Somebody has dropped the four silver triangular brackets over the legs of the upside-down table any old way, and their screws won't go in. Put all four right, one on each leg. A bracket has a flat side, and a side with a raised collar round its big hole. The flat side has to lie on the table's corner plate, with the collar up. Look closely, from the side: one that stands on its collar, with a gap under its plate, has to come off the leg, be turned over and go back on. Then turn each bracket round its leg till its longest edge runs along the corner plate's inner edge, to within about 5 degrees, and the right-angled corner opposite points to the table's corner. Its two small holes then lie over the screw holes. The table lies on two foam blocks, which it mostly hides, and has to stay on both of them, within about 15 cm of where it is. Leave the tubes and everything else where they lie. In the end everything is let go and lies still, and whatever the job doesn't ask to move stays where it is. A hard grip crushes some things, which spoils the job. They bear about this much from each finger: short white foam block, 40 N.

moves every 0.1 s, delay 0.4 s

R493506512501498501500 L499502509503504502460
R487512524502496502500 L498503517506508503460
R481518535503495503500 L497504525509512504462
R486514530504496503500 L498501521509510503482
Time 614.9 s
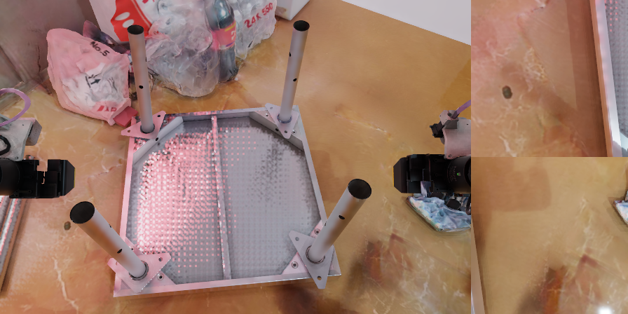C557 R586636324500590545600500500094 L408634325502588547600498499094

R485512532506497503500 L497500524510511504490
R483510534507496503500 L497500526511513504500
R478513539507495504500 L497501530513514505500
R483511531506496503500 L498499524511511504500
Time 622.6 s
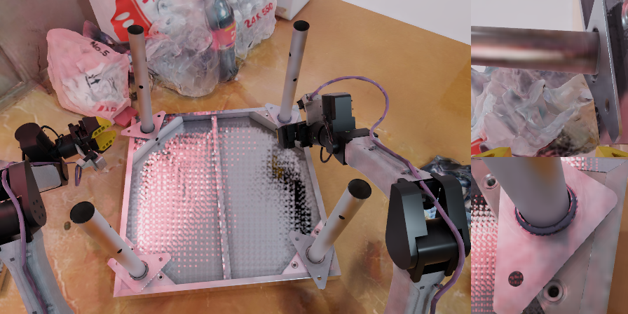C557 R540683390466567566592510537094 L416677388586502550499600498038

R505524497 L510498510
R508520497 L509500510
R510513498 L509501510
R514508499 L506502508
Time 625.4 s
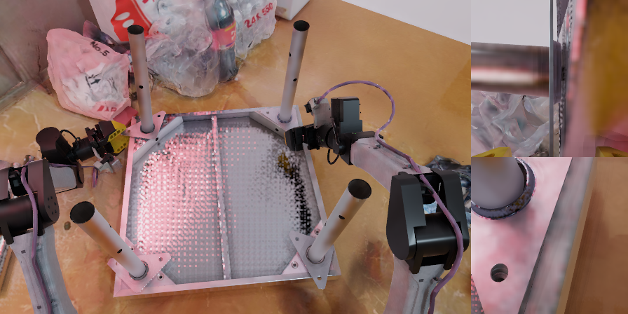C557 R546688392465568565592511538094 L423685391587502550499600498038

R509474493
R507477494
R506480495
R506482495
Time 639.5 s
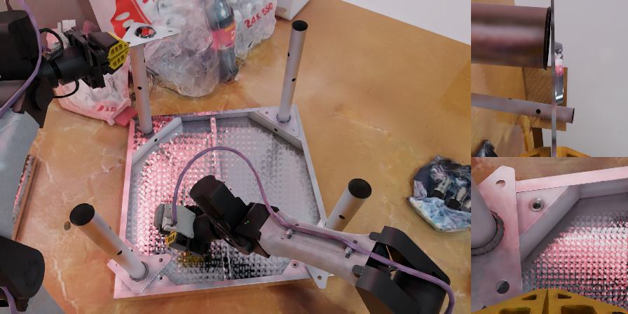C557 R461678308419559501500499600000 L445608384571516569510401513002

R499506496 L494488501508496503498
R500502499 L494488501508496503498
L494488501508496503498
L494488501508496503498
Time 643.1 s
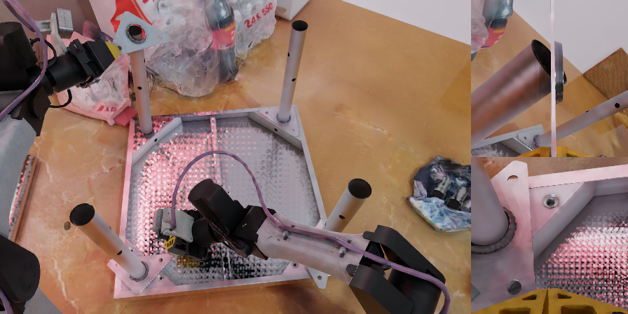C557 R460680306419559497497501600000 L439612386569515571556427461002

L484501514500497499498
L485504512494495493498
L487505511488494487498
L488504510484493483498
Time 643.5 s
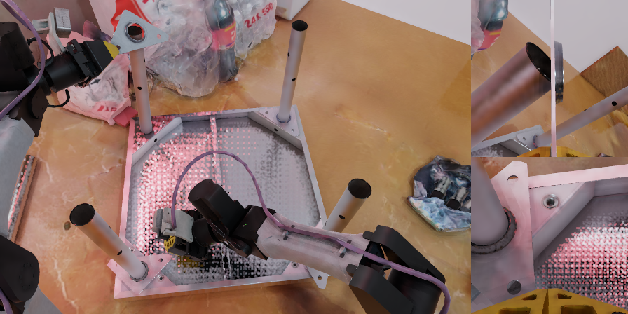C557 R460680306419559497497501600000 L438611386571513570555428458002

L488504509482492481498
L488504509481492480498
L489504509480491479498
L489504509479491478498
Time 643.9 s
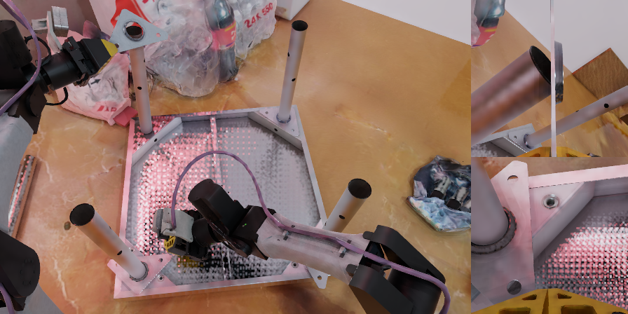C557 R460680306419559497497501600000 L438610387572512568550422462002

L489505509479491478498
L491506508481491481498
L492507507482492483498
L494509506486492488498
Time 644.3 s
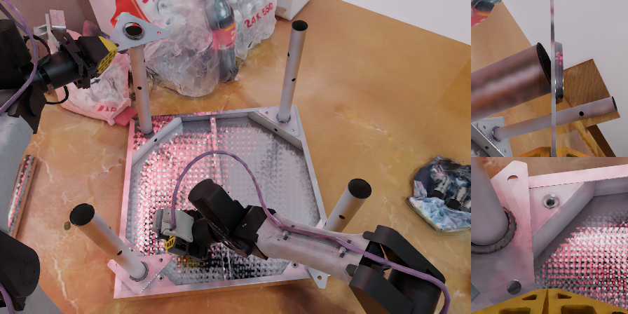C557 R460680306419559497497501600000 L438610386572511568535409478002

L497511505489493491498
L497512504492493495498
L499513503493494496498
L501515503492494497498
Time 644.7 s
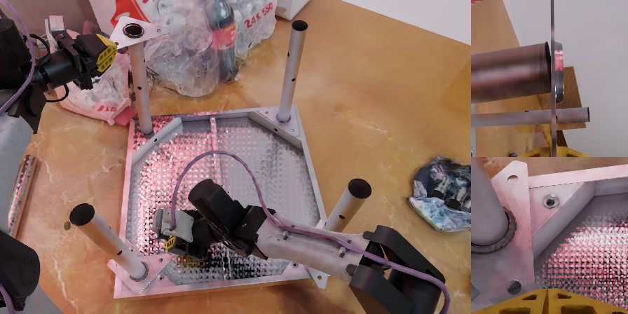C557 R460680306419559497497501600000 L439610386572510569519402494002

L501515503493495497498
L500515503493496498498
L498515504494496499498
L498515504494497499498
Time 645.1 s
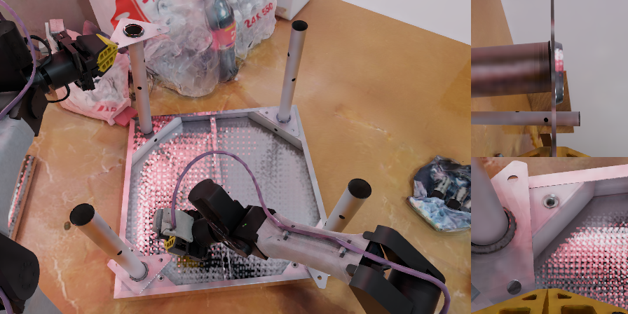C557 R460680306419559497497501600000 L439610386571509570515401498002

L498515504494497499498
L498515504494497499498
L499515504494497499498
L499515504494497499498
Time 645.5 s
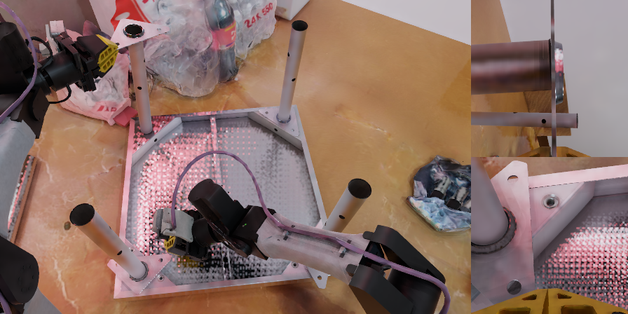C557 R460680306419559497497501600000 L439610385570509571513401499002

L499515504494497499498
L498515504494497499498
L498515504494497499498
L498515504494497499498
L498515504494497499498
L498515504494497499498
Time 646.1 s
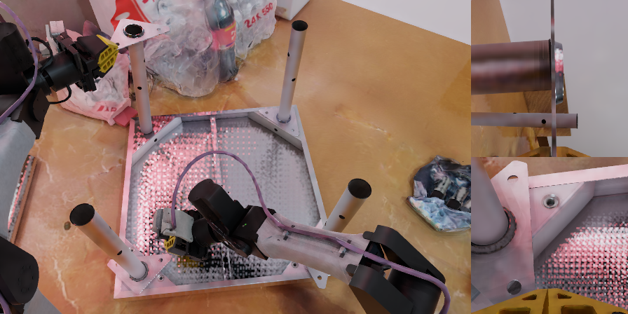C557 R460680306419559497497501600000 L439610385570508571513401499002

L498515504493497499498
L498514504493497499498
L498514504493497499498
L498514504493497499498
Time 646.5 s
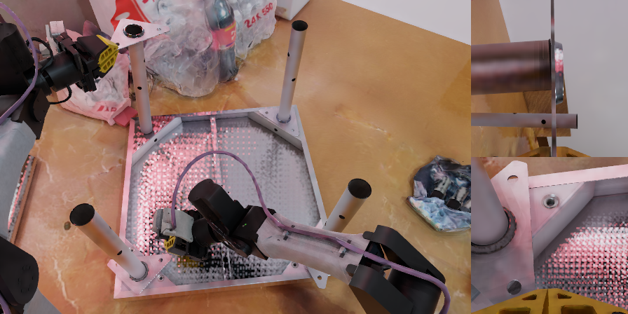C557 R460680306419559497497501600000 L439610385570508571513401499002

L498514504493497499498
L498514504493497499498
L497514504494497499498
L497514504494497500498
L497514504494498500498
L498514504494499500498
L499514503494499499498
L499514503495499499498
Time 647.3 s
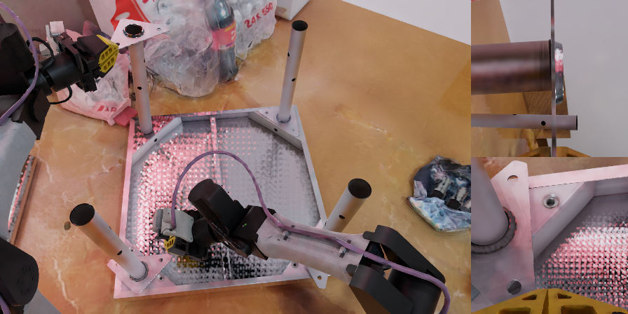C557 R460680306419559497497501600000 L439610385569508572513401499002

L499514503495499499498
L499514504500499499498
L499514505505499499498
L499514506509499499498
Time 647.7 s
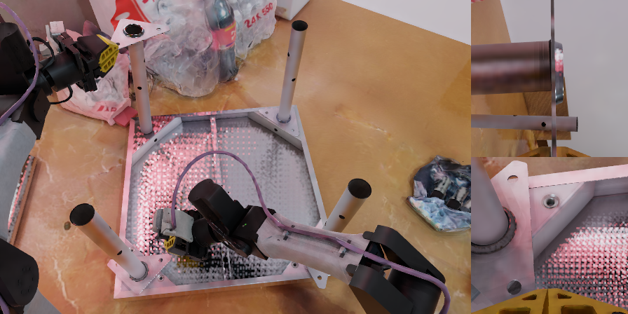C557 R460680306419559497497501600000 L440610385569509572513401500002

L499513508511500499498
L499512510510500499498
L500511511508500499498
L500508510505501500498
L500506511504501500498
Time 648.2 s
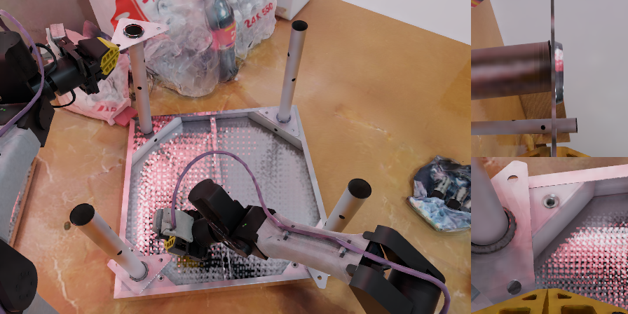C557 R460680306419559497497501600000 L440611386568503573513401492002

L499500510505500501498
L499500510504500501498
L499500510501500501498
L498500510498500501498
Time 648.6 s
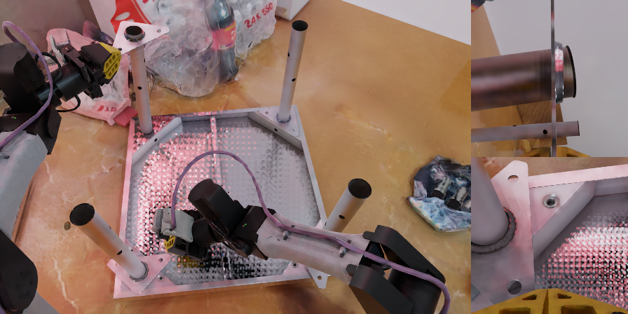C557 R460680306419559497497501600000 L439614387568500573511401490002

L498501509495500502498
L498501508493500502498
L498503506493500502498
L498504504493500503498
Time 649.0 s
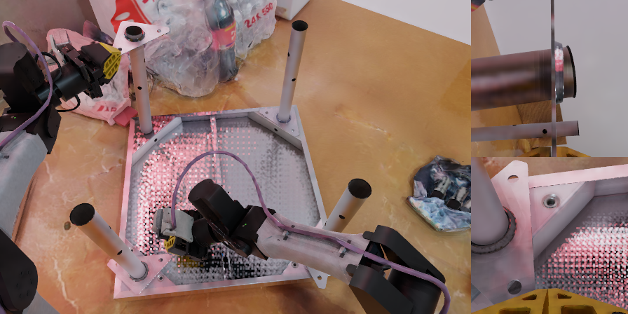C557 R460680306419559497497501600000 L439614387568500573510401491002

L498505502495500503498
L499501501499501503498
L500496501503501503498
L501490502507502503498
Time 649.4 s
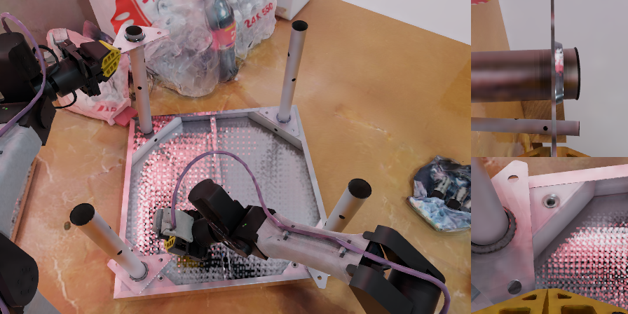C557 R460680306419559497497501600000 L439614387568508573510400502002

L501486503509502504498
L502485503510503504498
L502484503510503504498
L502482503511503503498
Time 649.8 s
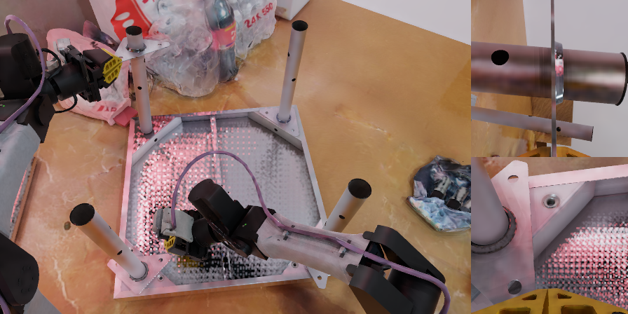C557 R460680306419559497497501600000 L438619386567517573510401514002

L502482504511503503498
L502481504512503503498
L502482504511503503498
L502482504511503503498
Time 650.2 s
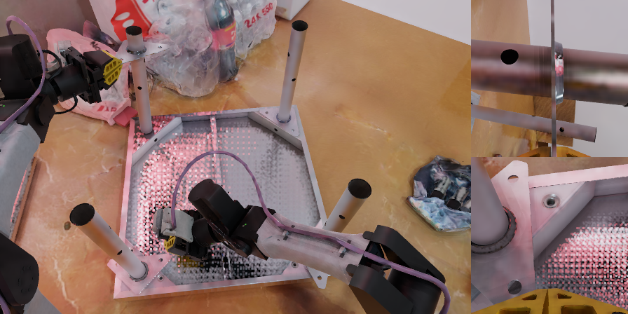C557 R460680306419559497497501600000 L438620386566518573510402515002

L502481504512503503498
L502481504511503503498
L502481504512503503498
L502481504512503503498
L502482504511503503498
L502481504511503503498
L502481504511503503498
L502481504512503503498
L502481504511503503498
L502481504511503503498
L502481504511503503498
L502481504511503503498
L502482504511503503498
L502483503511503503498
L501486503509502502498
L501488502508502502498
L501489502508502502498
L501489502508502502498
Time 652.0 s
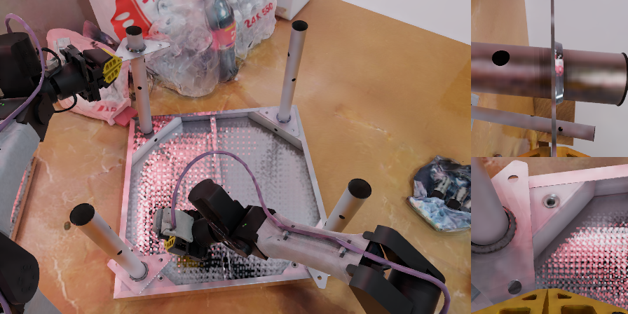C557 R460680306419559497497501600000 L438619386567517572511401513002

R491504507 L498504502507504501498
R483507513 L495519502506507501498
R479506516 L494526502505508501498
R479503517501498501500 L492536502504509501498
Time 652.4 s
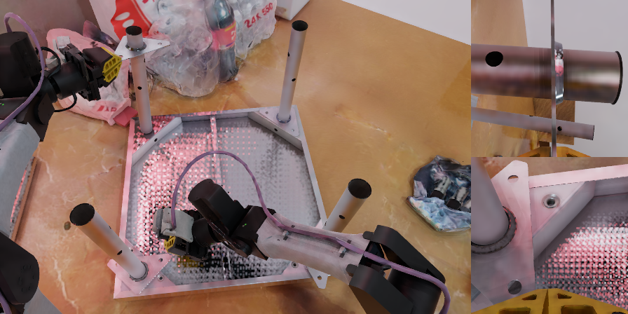C557 R460680306419559497497501600000 L438618386567516572511401512002

R480500517502498502500 L492540502504510501498
R483499515502498502500 L493536501504509501498
R491504509 L493537501504510500498
R496507504 L493539501505510501498
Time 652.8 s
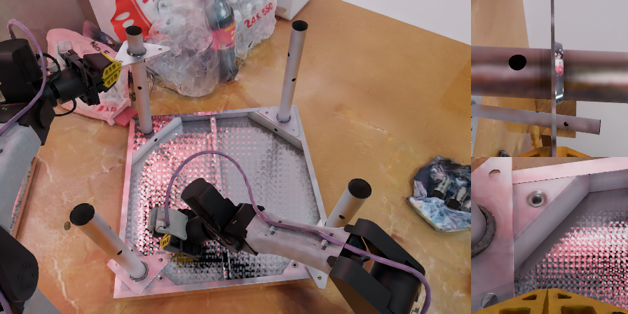C557 R456685309420560496497502600000 L437623386570515570511401510002

R498504502 L494536501505509501498
R498506503 L494541500504509501498
R498509502 L493543500503510501498
R499510502 L494539500503509501498
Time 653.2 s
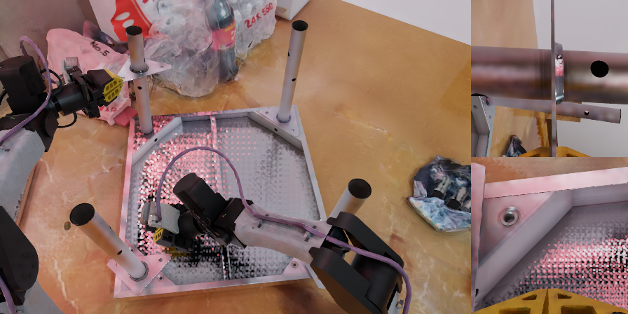C557 R452687312420560496496501600000 L435633386575515564511401511002

R500512500 L494542500503509500498
R500510500 L494545500503509500498
R500507500 L495541499503509501498
R500503498 L494545499502509501498
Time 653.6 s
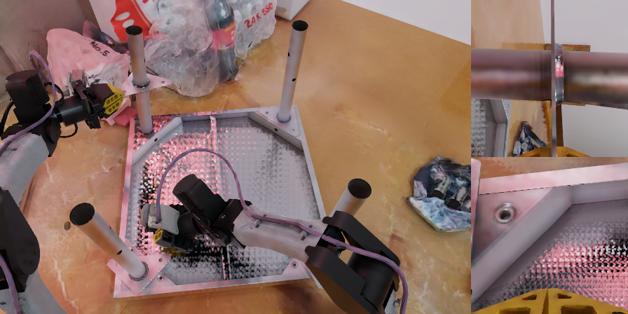C557 R451688313420560496495500600000 L433644387580514558511401509002

R500500496 L495546499501509501498
R500498495 L496539499502509500498
R501497493 L496537499503508498498
R502495490 L496537499504507497498
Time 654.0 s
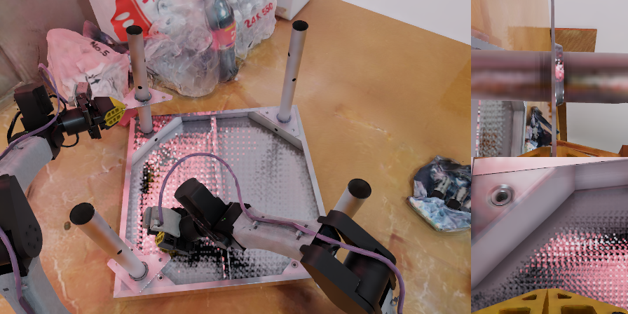C557 R451692312420560496495501600000 L430658387585514551511401508002

R504493487 L497535498506506495498
R506488485 L498533498507504494498
R506481487502501504500 L498531497507503494498
R508482486502501503500 L498528497506502493498
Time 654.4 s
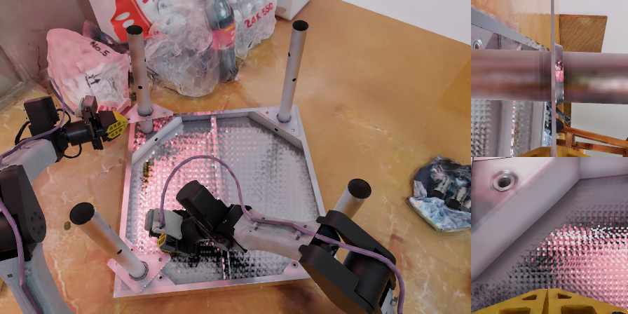C557 R453694311421561495495501600000 L428671387588513545511401509002

R506482486502501503500 L500516497505502495498
R505482486502501503500 L501506498504501497498
R503482485502502503500 L501498498504501499498
R502482485502502504500 L501497498504501500498
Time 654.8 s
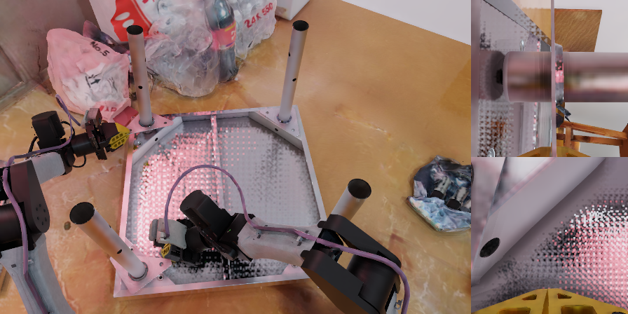C557 R455697306421561494494502600000 L426682387590507543505400506002

R501482484502502504500 L502501498
R499482485502502504500 L502503497
R495483485502502504500 L501504497
R492485482501501503500 L501505497
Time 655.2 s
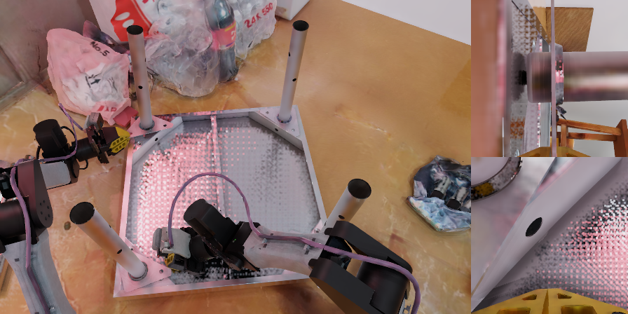C557 R458697302422562494494502600000 L426685387590502543501400503002

R492485481 L501505497
R494486481498499502500 L502505497
R496487480497497502500 L502505497
R496487479497497502500 L502505497
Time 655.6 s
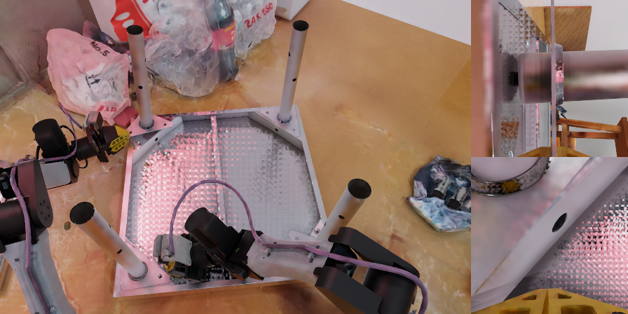C557 R458696299421561497496499600000 L426684387591502542501400501002

R500484483497496502500 L501505497
R503480488496496502500 L501505497
R506476491496496502500 L501505497
R509473495496496502500 L502505497
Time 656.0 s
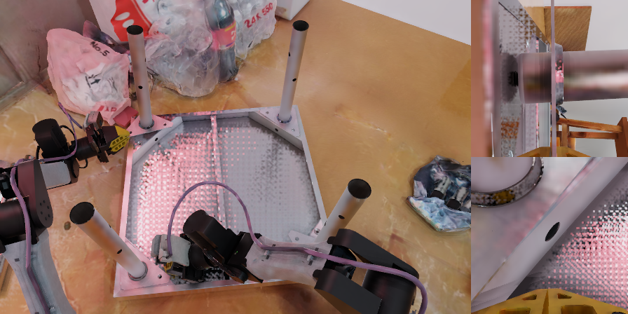C557 R457696299421561501499497600000 L426684387591502542501400501002

R509466496497496502500 L502505497
R507464497497497502500 L501505498
R504463499499498502500 L501504499
R501465502 L501504499
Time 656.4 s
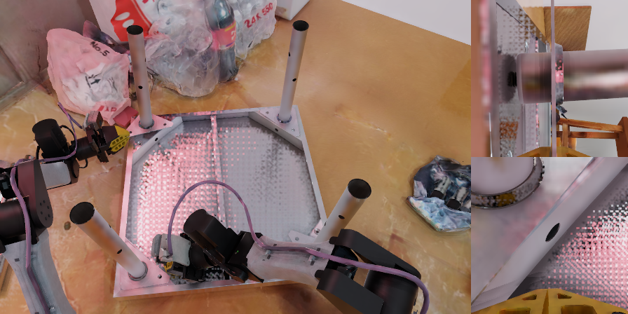C557 R457695299421561501498497600000 L426684387591502542502400500002

R502467502 L501504499
R503470501 L500504498
R504471501501500503500 L500504498
R503470502502500503500 L501504499
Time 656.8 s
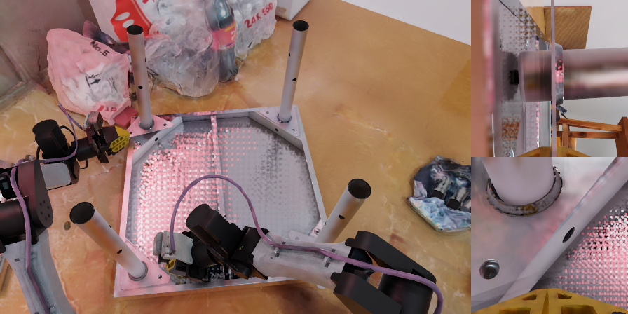C557 R460690298421561495495501600000 L426684387591502542501400501002

R503469502502500504500 L501504498
R503469502502500504500 L501504498
R502471503502500504500 L501504498
R501474503502499504500 L501504499
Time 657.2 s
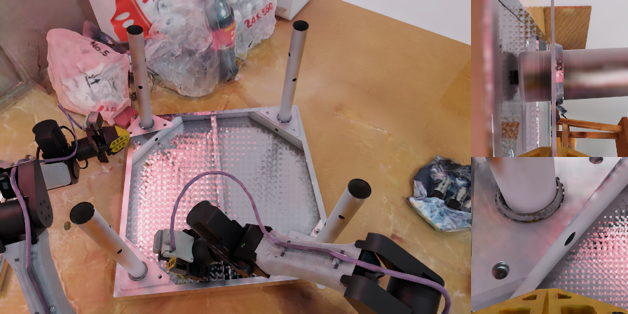C557 R461687297421562495495502600000 L426684387591502542501400500002

R500477503502499503500 L501504499
R499478502502499504500 L500504499
R499477502502500504500 L500504499
R499478502502500504500 L500504499
